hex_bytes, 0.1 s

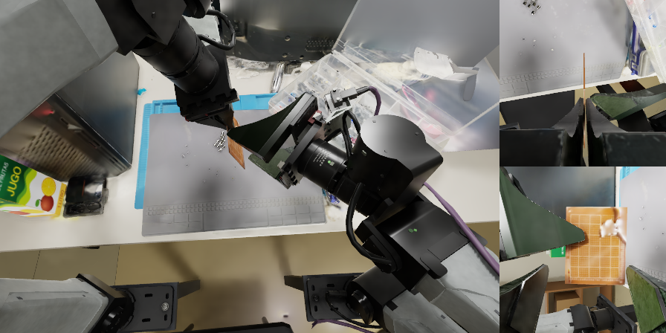R 7 340 181, -72 23 66, 34 94 4, 87. L -27 333 222, 29 92 27, 94 -33 12, 2. Camera 543, 2 92 39, 100 -3 0

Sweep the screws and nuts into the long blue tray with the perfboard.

85681774978F7F57C40007F180C81E7F9807815FFF
